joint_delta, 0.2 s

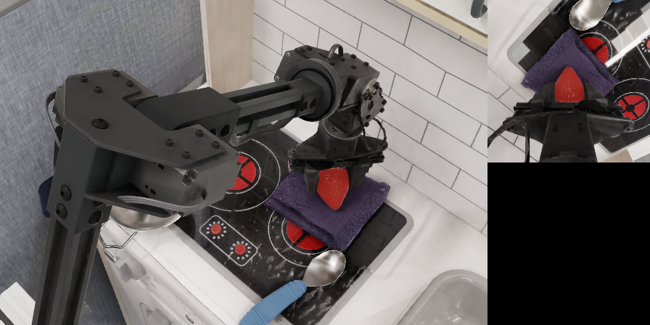R joints 2 30 1 4 58 -51, 386 21 45, 2 0 -100, -77 63 -2, 37. Camera 39 -180 606, 42 41 -81, 70 -72 0

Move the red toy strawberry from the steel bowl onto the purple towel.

R500500500500500500519
